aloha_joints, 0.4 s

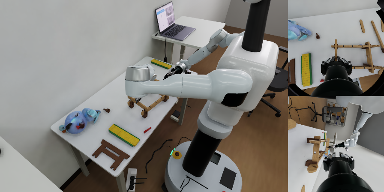R joints -2 39 -84 57 -63 30 83, 458 -175 176, 18 98 8, -15 -5 99, 24. L joints -29 -62 88 -92 -145 23 -50, 528 81 103, 26 -5 -96, -19 -98 0, 10. Camera -2 800 962, 41 -62 -67, -84 -55 0
[-0.508, -1.077, 1.530, -1.605, -2.524, 0.406, -0.871, 0.12, -0.034, 0.685, -1.463, 0.991, -1.092, 0.522, 1.453, 0.28]

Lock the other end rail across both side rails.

[-0.497, -1.078, 1.533, -1.601, -2.514, 0.399, -0.866, 0.00, -0.034, 0.685, -1.463, 0.991, -1.092, 0.522, 1.453, 0.29]
